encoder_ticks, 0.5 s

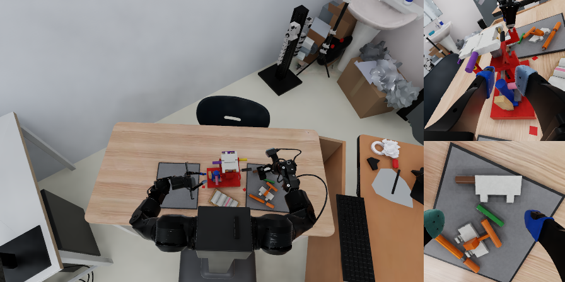R joints 32 40 -30 66 46 14 -60, 346 -235 101, 30 15 -94, 32 -95 -5, 91. L joints -21 -39 41 61 18 -28 -64, 279 77 165, 26 -96 -13, -88 -18 -44, 24. Camera -111 17 1246, 47 2 -88, 2 -100 -2
2417,2502,1711,2804,2569,2207,1368,91,1809,1606,2517,2737,2249,1734,1325,24

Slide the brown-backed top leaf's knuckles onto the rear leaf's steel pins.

2481,2439,1665,2644,2506,2242,1423,92,1792,1595,2576,2705,2211,1754,1294,24
